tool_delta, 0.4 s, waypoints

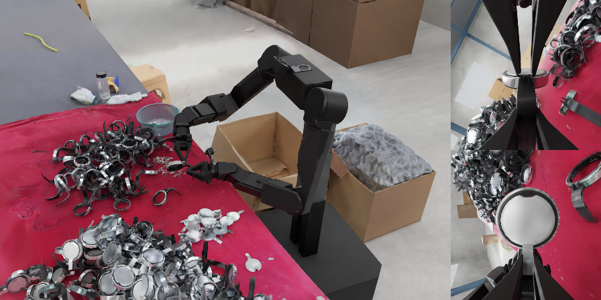R -167 1074 1503, 12 49 -86, -22 86 46, 11. L -143 1102 1460, -97 -15 -17, -21 87 45, 16. Camera 1233, 0 56 83, 100 0 0

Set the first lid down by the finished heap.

R496499495501501500489 L507500498500501499484
